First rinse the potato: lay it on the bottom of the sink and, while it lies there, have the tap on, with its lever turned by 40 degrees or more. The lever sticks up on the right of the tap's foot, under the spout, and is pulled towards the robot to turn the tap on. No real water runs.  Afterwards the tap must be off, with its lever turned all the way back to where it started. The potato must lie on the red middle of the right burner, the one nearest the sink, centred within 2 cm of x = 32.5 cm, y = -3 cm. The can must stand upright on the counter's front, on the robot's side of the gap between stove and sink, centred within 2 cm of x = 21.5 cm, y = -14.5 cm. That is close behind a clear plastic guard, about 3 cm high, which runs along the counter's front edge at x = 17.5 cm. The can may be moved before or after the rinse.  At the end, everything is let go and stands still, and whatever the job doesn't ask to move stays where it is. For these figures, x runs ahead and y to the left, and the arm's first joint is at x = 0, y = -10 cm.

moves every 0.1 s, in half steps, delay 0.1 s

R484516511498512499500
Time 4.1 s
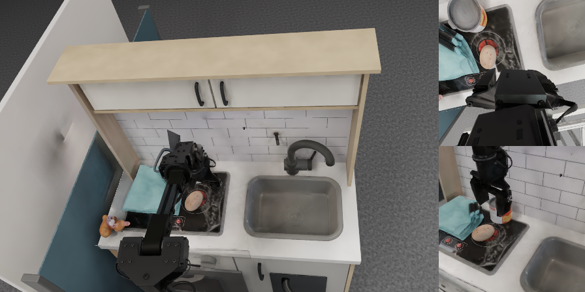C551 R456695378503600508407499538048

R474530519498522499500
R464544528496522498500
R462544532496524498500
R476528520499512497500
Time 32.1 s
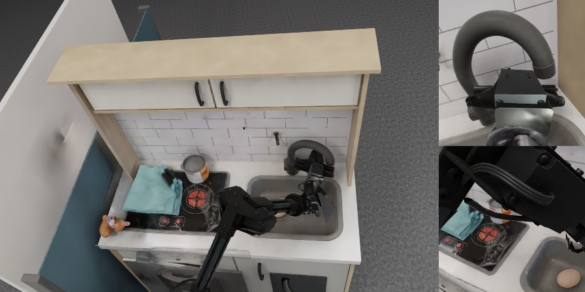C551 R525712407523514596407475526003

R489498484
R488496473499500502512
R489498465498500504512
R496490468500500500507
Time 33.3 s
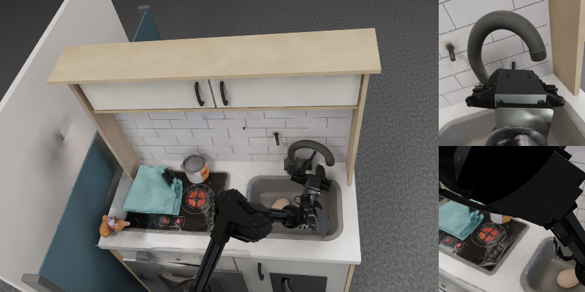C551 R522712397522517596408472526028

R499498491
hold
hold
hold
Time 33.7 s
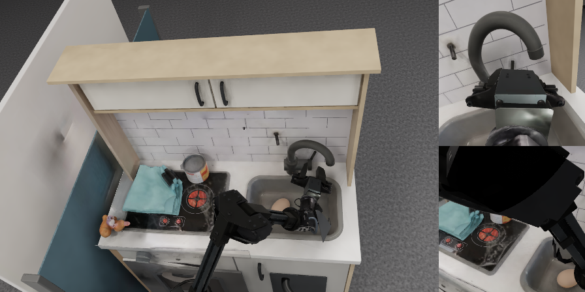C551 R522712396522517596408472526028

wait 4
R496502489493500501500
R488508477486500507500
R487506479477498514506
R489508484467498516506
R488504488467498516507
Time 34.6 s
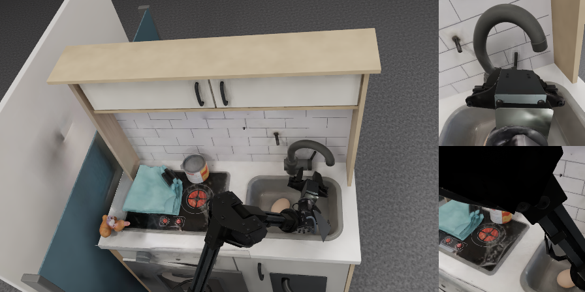C551 R519713393518526595408470526030

R485502489467498516505
R484504491466498514507
R485502496468498513505
R483502499468496514506
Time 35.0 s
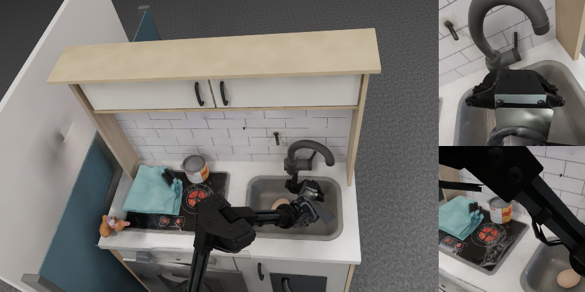C551 R515716388509554584413464533040

R485502500468494513500
R487502501469496511506
R485506500468498513500
R483506504467504505500
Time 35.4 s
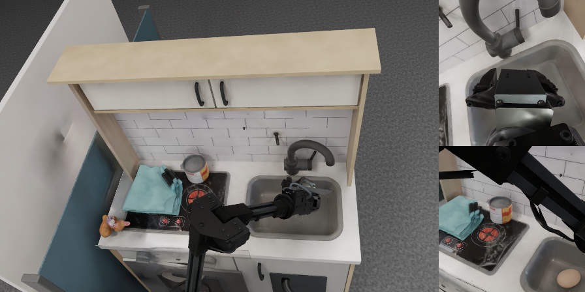C551 R511718386498574567416462540047

R481508505468508499500
R475510509468506497500
R479510508468508497500
R478512510468508497500
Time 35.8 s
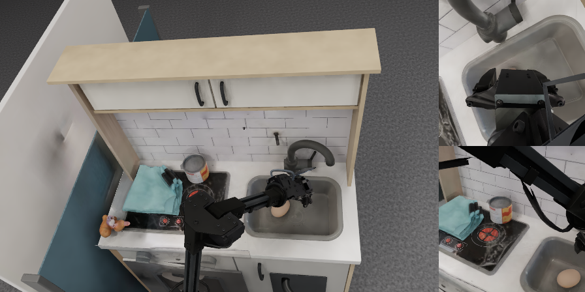C551 R507721384498589545421471554048

R476514509468506499500
R473518508466506503500
R473522508464506502500
R475526507464508502500
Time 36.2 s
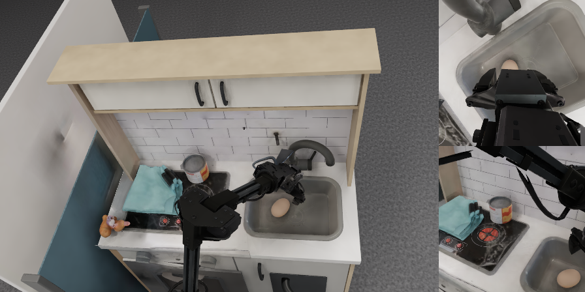C551 R504722384502598522425487565048

R476524509466506503500
R483518508480502502500
R488518508
R491518505
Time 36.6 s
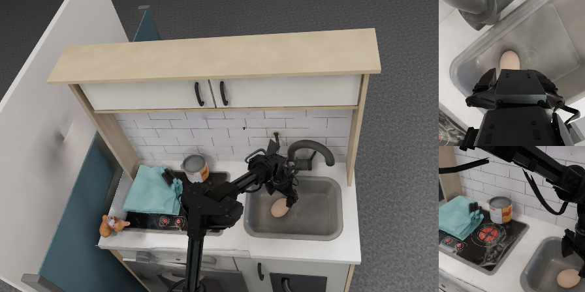C551 R501726384501600503428498569048

R495520507
R494520504498500499500
R493520506
R492520508500500500500
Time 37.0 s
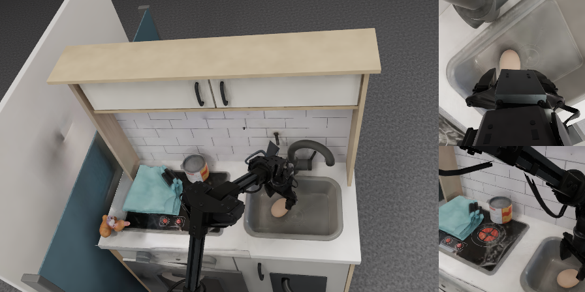C551 R500728384500600501428499570048

R495516507
R496512505
R497506507
R497506507
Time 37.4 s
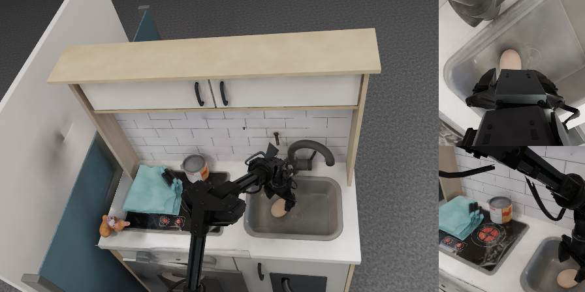C551 R500730384500600500428500570048

R497506507
R497506507
R498504506
R498500504
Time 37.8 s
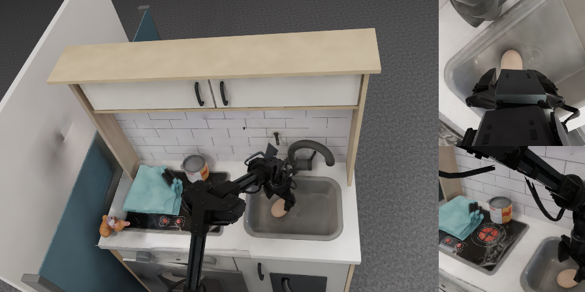C551 R499731384500600501428500569048

hold
hold
R502520501
R503536499
R502538496498502499500
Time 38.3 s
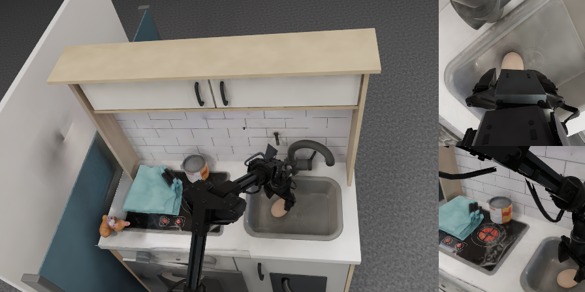C551 R499733385501600502428499569048

R502524496
R502518496
R501520498
R501518498
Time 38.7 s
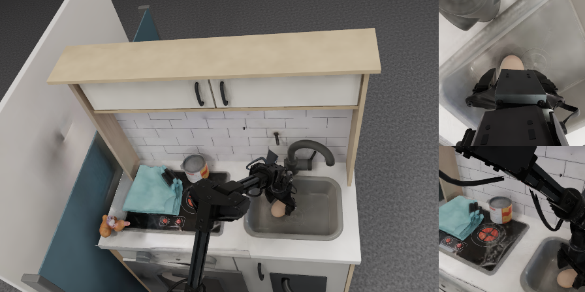C551 R500738385501600501429500570048

R502516496
R502516496
R501512498
R502512496
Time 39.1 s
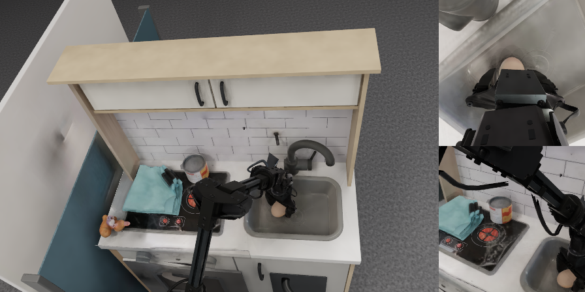C551 R500741385501600501429500570048

R501510498
R501506498500500500462
R501502498500500500462
R501502498500500500476
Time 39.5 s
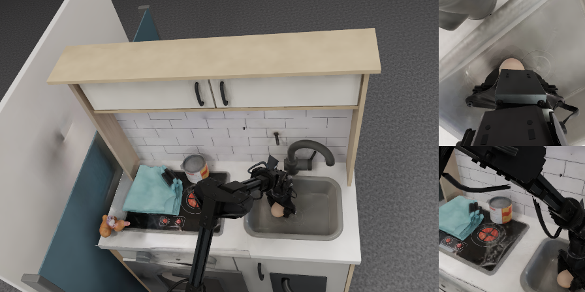C551 R500743385501600501429500570034

R501502498500500500480
R503500499500500500480
R503500499500500500480
hold
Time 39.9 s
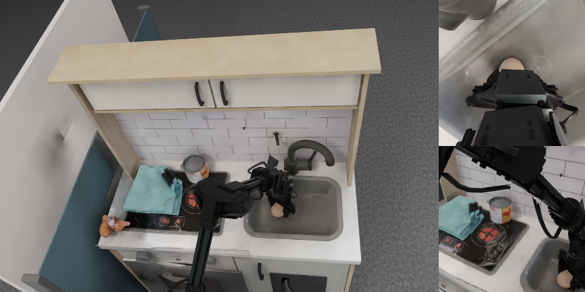C551 R500743385501600501429500570030

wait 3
R500464500
R501426503
R498394504
R499372508
R466392514506506496490
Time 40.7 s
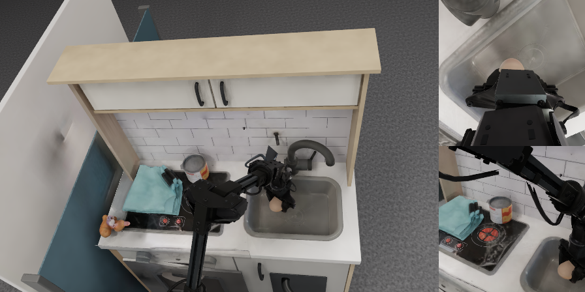C551 R499734384500600499429501570030

R427420517506510496490
R408456512502504501490
R411482510499500502490
R418494508499504502490
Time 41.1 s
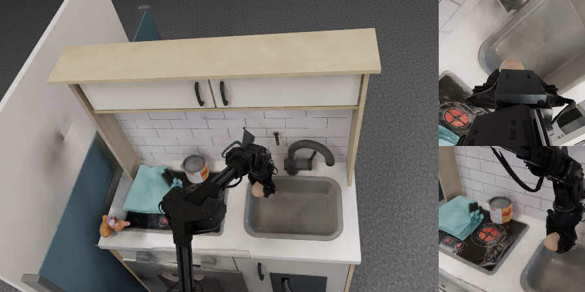C551 R487718387502600502434499575030

R443494506
R443494506500502500490
R432494510502506501490
R422494510502504501490
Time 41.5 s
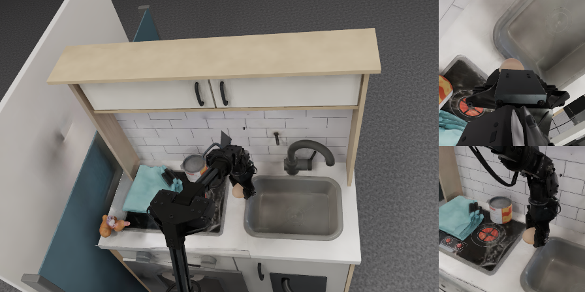C551 R475718387500600500438500579030

R440494509
R440494509504500502490
R432496510502506501490
R424494511502506501490
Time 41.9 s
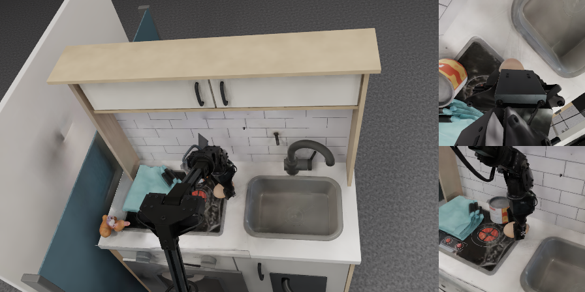C551 R463718388501600500442500581030

R439496506
R443502506502500501490
R442506508504506502490
R444510504502504501490
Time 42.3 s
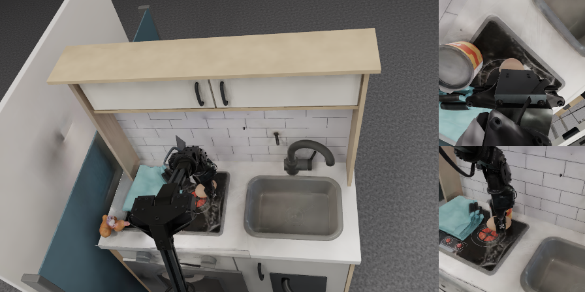C551 R453718390501600501445499583030

R450506505
R471504503
R488512497499500502490
R496518498
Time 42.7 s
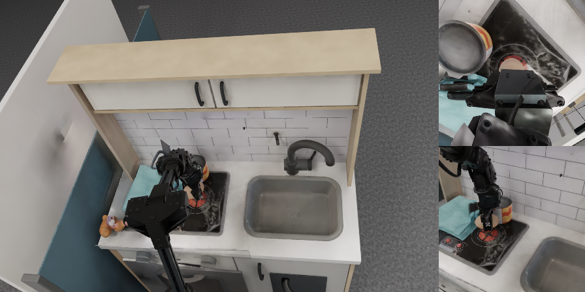C551 R444719391500600502446498584030

R499520497
R500518496
R500516496
R499514497
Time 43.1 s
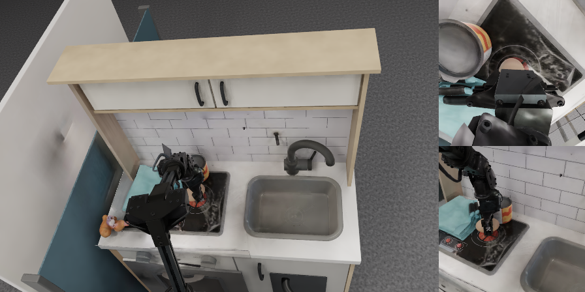C551 R444723390501600503446498584030

R499516497
R499516497
R499508497500502500519
R498502499500502500519
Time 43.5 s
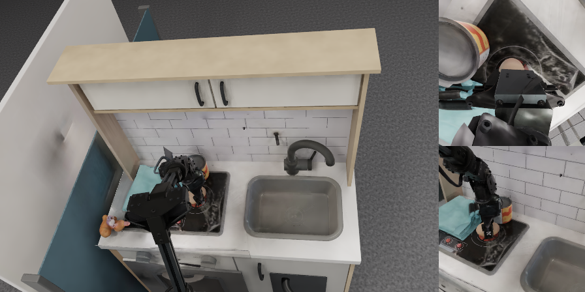C551 R444726390501600503446498584032

R498500499499502502513
hold
hold
hold
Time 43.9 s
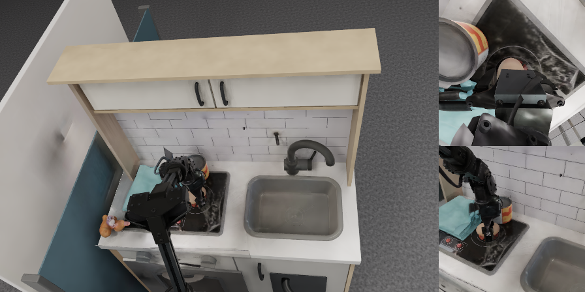C551 R444726390501600503446498584047

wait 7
R499470502
R501440503501500498500
R502420510509504499494
R505406519518506499494
R513434532521506496488
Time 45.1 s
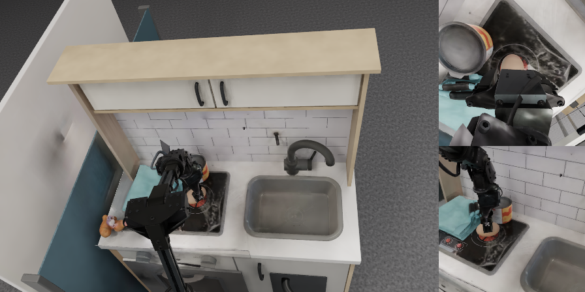C551 R444719390500600503448497585045

R513466540523506497491
R515484537519506497500
R513488525512504497500
R512492523510504498494
